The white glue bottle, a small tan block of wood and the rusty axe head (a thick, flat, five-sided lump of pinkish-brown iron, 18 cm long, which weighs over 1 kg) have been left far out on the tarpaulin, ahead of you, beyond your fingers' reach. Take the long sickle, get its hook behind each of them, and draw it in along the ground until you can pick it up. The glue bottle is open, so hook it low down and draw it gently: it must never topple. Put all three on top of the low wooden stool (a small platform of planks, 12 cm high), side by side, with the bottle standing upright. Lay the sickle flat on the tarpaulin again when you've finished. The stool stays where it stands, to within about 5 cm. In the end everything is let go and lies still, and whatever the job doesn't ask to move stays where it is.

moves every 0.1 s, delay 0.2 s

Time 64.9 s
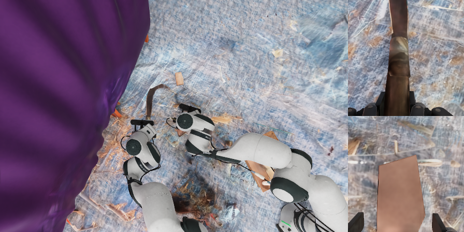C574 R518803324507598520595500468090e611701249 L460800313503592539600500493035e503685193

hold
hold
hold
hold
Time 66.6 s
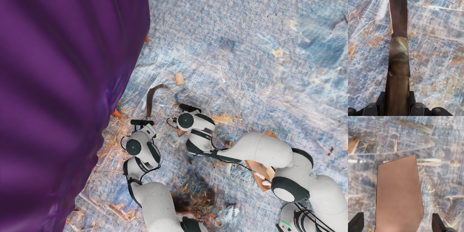C574 R518803323506598519595500468090e612701250 L460800313503592539600500493035e503686193

R499519507
R498518508
R498517509
R497516510
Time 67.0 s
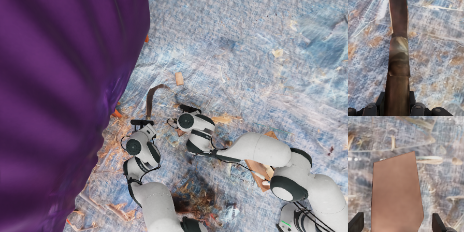C574 R519807323506598518595500468090e611702250 L460800313503592539600500493035e503686193

R497512510
R496509510
R496506509
R496505509
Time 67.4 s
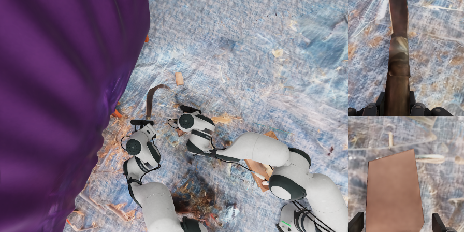C574 R519810323506598518595500468090e611704251 L460800313503592539600500493035e503686193

R496504509502500500460
R496504508502500500460
R496504508502500500460
R496503506502500500460
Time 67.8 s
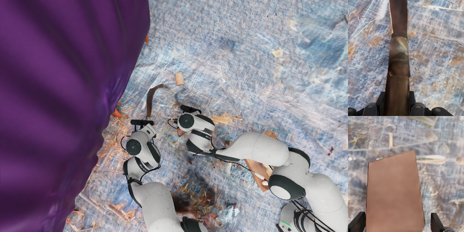C574 R519811324506598518595500468082e611705251 L460800313503592539600500493035e503686193

R498503504501500499460
R498503504501500500460
R499503503501500500460
R499503502
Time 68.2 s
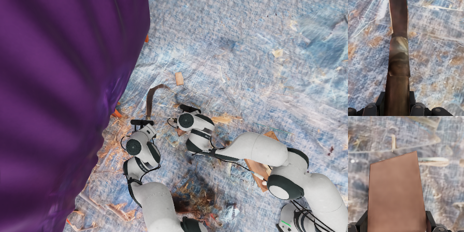C574 R518811325506598519595501468073e611706251 L460800313503592539600500493035e503686193

R499503502
R500503502
R500503502
R500503502
R500503502
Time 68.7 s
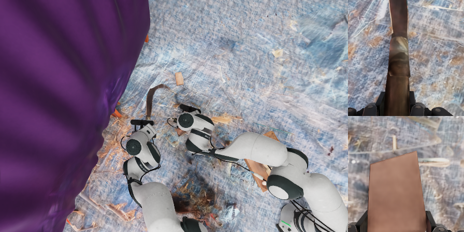C574 R518811325506598519595501468073e610706251 L460800313503592539600500493035e503686193

R500503502 L502501509501499500490
R500503501 L503502519502499500490
R500495501 L505504533504498500490
R500488501 L507505544505497500490
R500485501 L506506542505497500490
R506471498 L505507544506497500490
R511458496501501500490 L502507545507497501490
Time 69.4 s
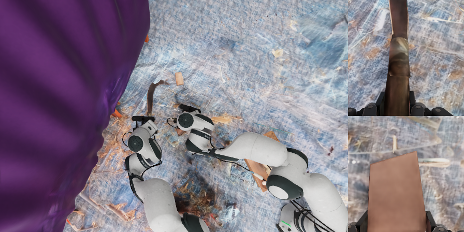C574 R518811325506598519595501468073e610706251 L462800321503591542600499495035e503690196

R514450494 L500506542506497501490
R520438490 L500506542507497502490
R525428486500502500490 L501506542507497502490
R522435484 L499505532506497502490
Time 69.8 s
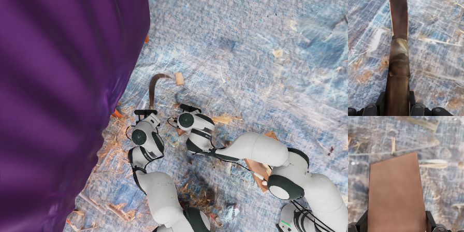C574 R519809326506598519595500468073e611704251 L465802332503589546600498497035e505698201

R525434480 L499504533506497502490
R531437474500504500490 L505504529505497502490
R538437469499505499490e534425477 L511504526504497502490
R543435467500505500490 L517505524504498502490
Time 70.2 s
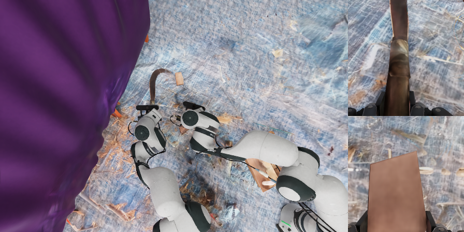C574 R523799325506598520595501468073e615695250 L467803341502586550600498500035e507706205

R536444472500504500490 L513504518503498503490
R541448472501504500490 L514503512502499503490
R546453469501505500490 L515503507501499503490
R551454466501505500490 L518503504500499503490
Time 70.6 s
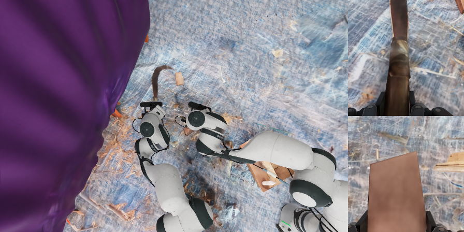C574 R529790321507598518594500466073e621683247 L472805346502586552600497501035e510710208

R555454463501505500490 L521504502499499503490
R557453461502505500490 L523504499499499503490
R546458467502505501490 L517503497499500503490
R546459466502505501490 L517503495499500503490
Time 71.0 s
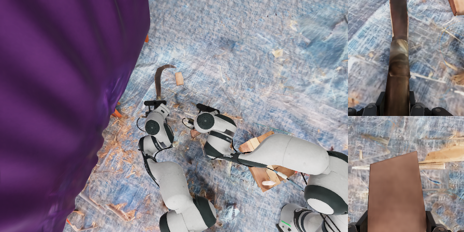C574 R539785316508598517593499463073e627673243 L478805348501586551600497502035e513711209

R548461464502505501490 L517502492499500503490
R553461462502505501490 L521502491498500503490
R557461461502505500490 L524501490498500503490
R560462460503505500490 L525500489497500503490
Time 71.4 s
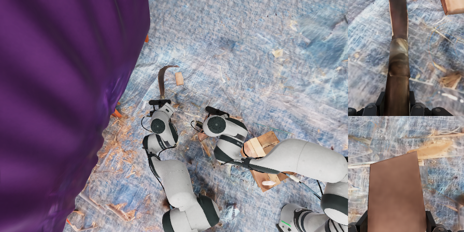C574 R549780310507598517592500460073e634664237 L483807349501586551600497503035e516711210

R561464460503505499490 L525500488497500503490
R562467460503505499490 L523500487497500503490
R563470460503504499490 L516499483497500503490
R563473461504504500490 L510499478497500503490
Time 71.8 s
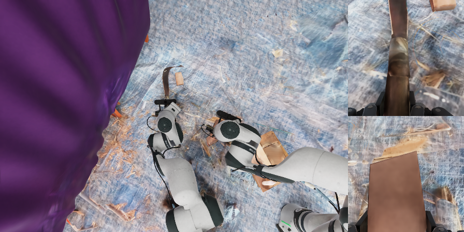C574 R561777303508598515590500456073e641655229 L491808349501587549600497503035e519709211

R563475462504504499490 L504498474496500503490
R564476462504504499490 L501497472496500503490
R564478463505504499490 L501497470496500503490
R564478465505504499490 L501497469496500502490
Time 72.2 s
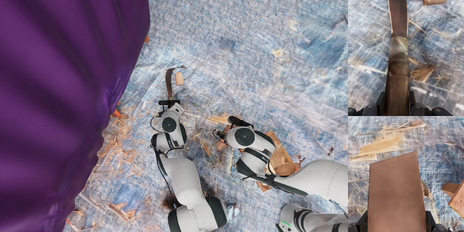C574 R575775294509599514588499453073e647649216 L495809346501589546600497503035e521705211

R565479466505504499490 L504497467496500502490
R565479467505505499490 L506497465495500502490
R565480468506505499490 L507497463495500502490
R564480468506505499490 L510497459494500502490
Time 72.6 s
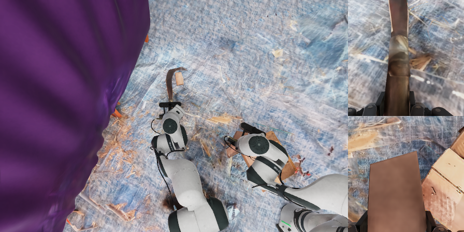C574 R586774286509599513587498451073e651645205 L497809342501590544600497503035e521701210

R564481468506505500490 L513497456494500503490
R563482467506505500490 L515497453493500503490
R562483467506504500490 L518496450493500503490
R561483467506504500490 L519495447493500503490
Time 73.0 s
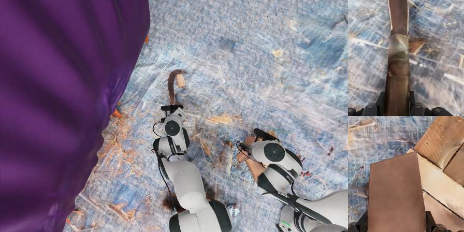C574 R600774279510599513585498448073e656643192 L500809335501592539600497504035e522695208

R559484467506504500490 L519495446493500502490
R552485471505504500490 L521495443493500502490
R546485474505504500490 L522494441493500502490
R538486478504504500490 L520494445494499503490
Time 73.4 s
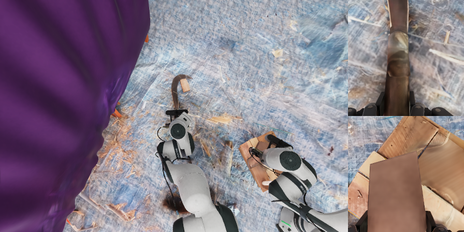C574 R613773272511598513584498446073e662644179 L506810325501594533600497504035e526687206

R529487482504503500490 L522494445495499503490
R522487486503503500490 L523493445495498503490
R518488488503503500490 L521493449495498502490
R516489490502502500490 L522493448495498502490
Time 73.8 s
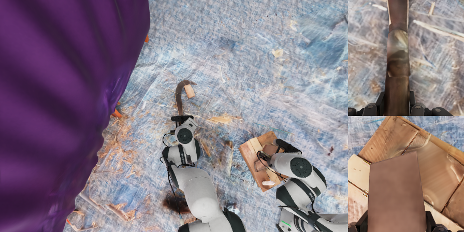C574 R620772269511598515583499444073e666646171 L514810314501596527600498505035e530679202

R515489491502502500490 L522493447495498502490
R515489491502502500490 L520493450496498502490
R512488494503502500490 L521493449496498502490
R508486499504502500490 L522492448496497502490
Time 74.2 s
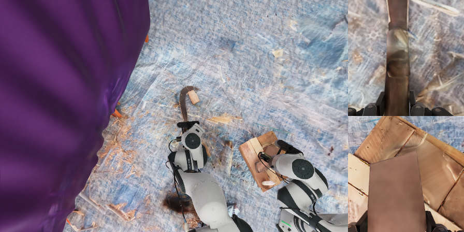C574 R622772267511598514583499444073e667646168 L522810303500598521600498508035e534673199

R503485504505501501490 L520492452497498502490
R500485507505500501490 L519492454497498502490
R498489506504500501490 L517492457498498501490
R498494504 L513492461
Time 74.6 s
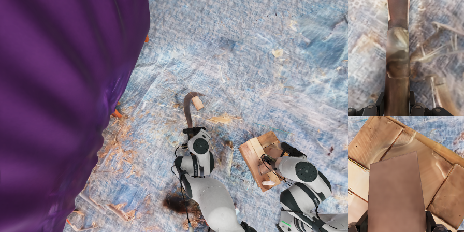C574 R625771265512598515582499443073e669648164 L530810293500599516599498511035e539668195

R499499502e502499503 L510492465499499501490
R499502501e501497507 L507492470
R499503501 L505492474500499502490
R499502501 L504492478
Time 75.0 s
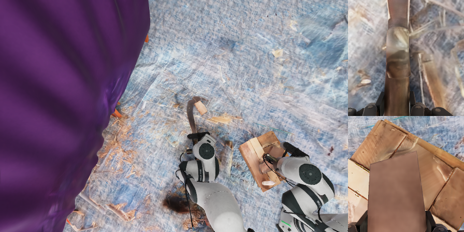C574 R625769266511598518582501443073e670649161 L535810285500599513599498512035e541665192

R499502502 L503492480
R499502502 L503493481501499501490
R499501502 L502493481
R499500503 L502493481
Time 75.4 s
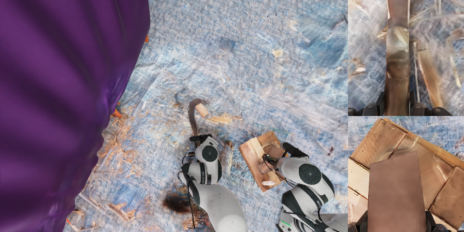C574 R625769265511598517582501443073e671649161 L538810281499599512599499513035e543663190

R498499503 L501493484
R498498503 L499492486
R498498503 L498492489
R498499502 L497492490
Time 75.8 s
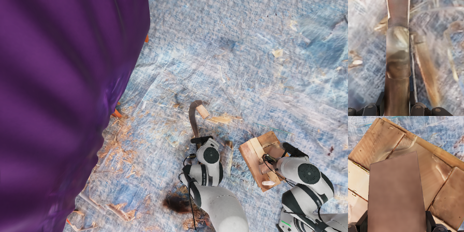C574 R625770265511598517582500443073e671649162 L539810279500599511599499514035e543662189

R499499502 L497493491
L497493491
L497493492
L498494494
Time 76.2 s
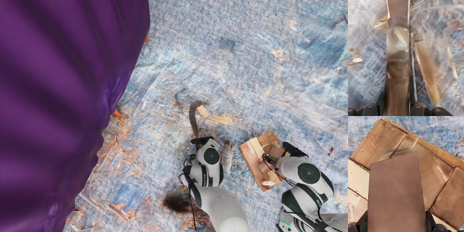C574 R625769266511598517582501443073e671649163 L539810278499599511599499514035e544662189

L498495497
L499497500
hold
L500501502
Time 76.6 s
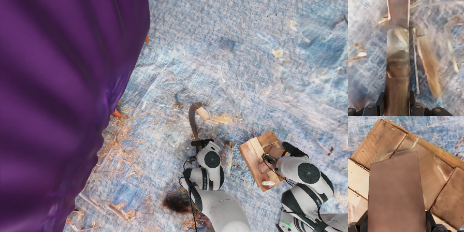C574 R625769266511598517582501443073e671649163 L539808276498599513599500514035e544660186

L500502502
L500502502
L500502502
L500502502
L500502502
L500502502
L500502502
R500509499 L494502509
R500517497 L488501516
R501525496 L482501519501496500490
R502530494 L478501519501492500490
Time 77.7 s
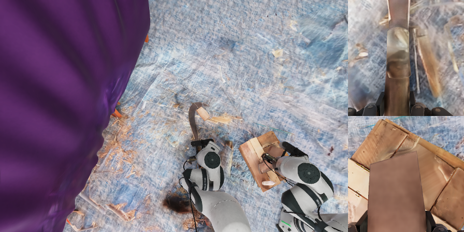C574 R624769266511598518582501443073e670648163 L538807276498599513599500514035e544660186

R502526494 L482502506500485500490
R502521495 L488503494498479499490
R502514497 L482503484497480498490
R503510499 L475503477497484498490
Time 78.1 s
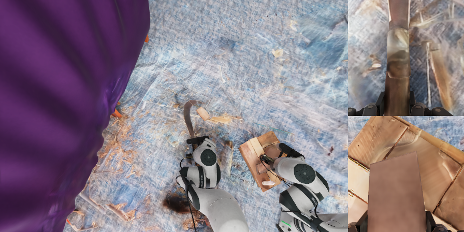C574 R624776265510598517582501443073e668647168 L532807280496599515598501521035e543661187

R504508499 L473503475497488498490
R504506498 L467502473497491498490
R504504498 L464500472497493498490
R504503497501501499517 L473502477497496498490
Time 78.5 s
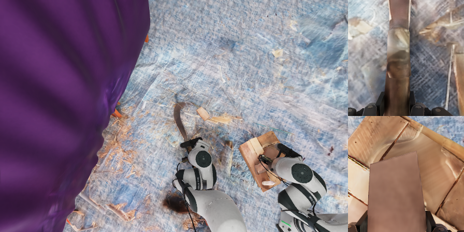C574 R623779265510598516582501443073e667646171 L525809276495599513594501533035e543661187

R504503497501501499517 L483505482497497498490
R504502497501501499517 L494508487497498498490
R505504495500500498510 L501510490497499497490
R507507492 L503510492497499497490
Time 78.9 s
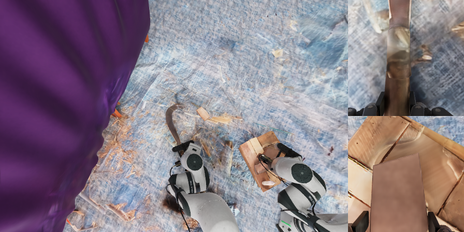C574 R623778266510598518582502443084e666646171 L517810271495599511593501537035e539661187

R507509491497501498500 L503508493497499498490
R507498492497501499500 L503507494498500498537
R504486494 L502505495498500498537
R502469496 L502505495498500498537
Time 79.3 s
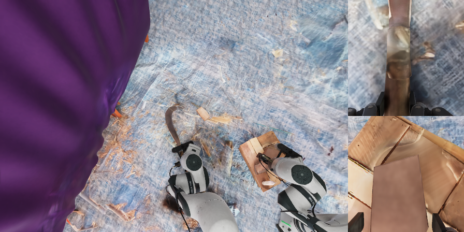C574 R624779266511598518582502443090e666646169 L516811270495599510593501537035e539661187

R500456497 L502504495498500498529
R498449496 L503504496498500498519
R495446495498498502500 L502504496498500498510
R493446493497497503500 L502503496
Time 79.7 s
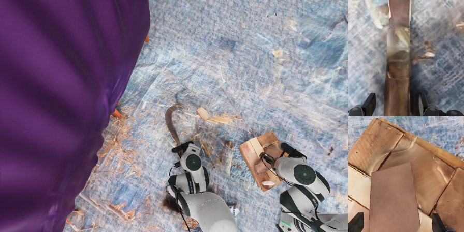C574 R626772267514597519581500441090e669648164 L517811270495599510593501537066e539661187

R492447492496497503500 L501502498
R482456501496493503500 L500492499
R472465510495488504500 L500483501
R467476514494487503500 L500477501
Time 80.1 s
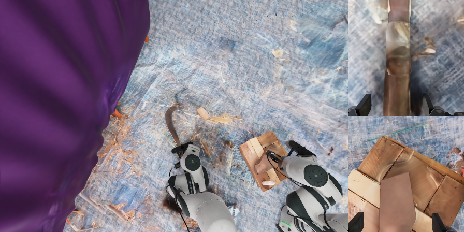C574 R626756268515597521581501441090e673652155 L517812269497600508593500537072e538661187

R463488520493485503500 L499464500
R460498524492484502500 L499453497
R458504529492482501500 L498446495
R465506525494486502500 L497455494
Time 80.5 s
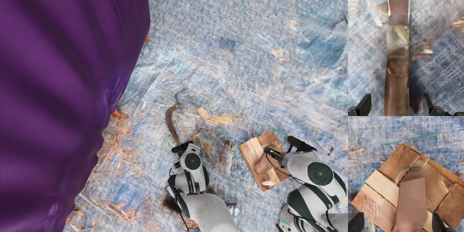C574 R620748272511596524587502451090e673651158 L517808270498600508593500537072e539659185

R464507528495486502500 L495456487
R464507531496485501500 L492457481
R460506535496483501500 L490454476
R467506529496486501500 L491461479
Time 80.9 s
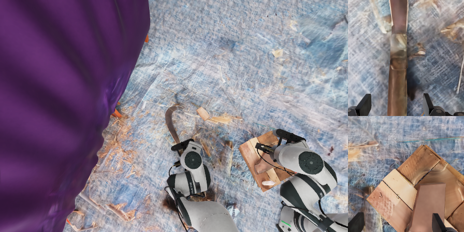C574 R611748279508597522593501462090e669647168 L517795270498600508593498537072e540654176

R466508531496485501500 L490460475501500502507
R465509533497484501500 L489460472500500502507
R461510536497483501500 L487458468500500503507
R467510529497486501500 L488465473
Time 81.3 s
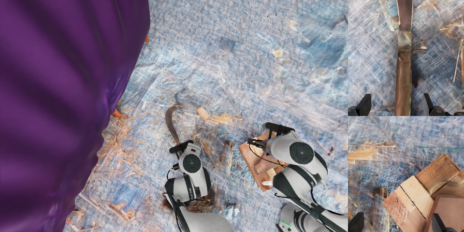C574 R603749287505597522597501474090e665644179 L515784266499600508593498538074e540649167

R467513530497486500500 L488463472501501503505
R466515532497485500500 L488462470501501502505
R463517536498484500500 L487458468
R469516530498487500500 L488465473
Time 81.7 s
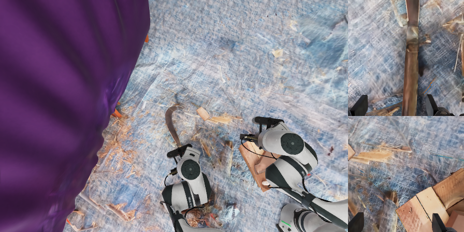C574 R595750294502597522599501487090e660643189 L513774260499600508593498538082e541646157

R468520531498487500500 L488464472
R467523532498486500500 L488463471
R464526535498484500500 L487460469
R471523529498487500500 L489468474
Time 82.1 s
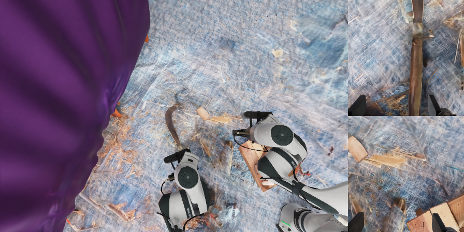C574 R587753301500597522600500499090e656644199 L510764254499600508593498537084e543644146

R470527529498487500500 L490473477500500502505
R469529531498486500500 L491478479500500502505
R466533533498485500500 L490479481500500503505
R464536535498484500494 L491485485
